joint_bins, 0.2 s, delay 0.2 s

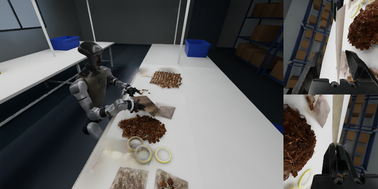R joints -36 -10 0 -1 -64 -28 51, 378 -17 155, 69 61 -39, 28 28 92, 2. L joints 1 42 -17 -36 37 12 -10, 297 90 156, 89 -45 -10, -24 -27 -93, 45. Camera 560 -616 669, -26 79 -55, 95 32 0

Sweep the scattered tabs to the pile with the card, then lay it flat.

127 128 128 128 127 128 128 0 127 127 127 128 129 129 127 137
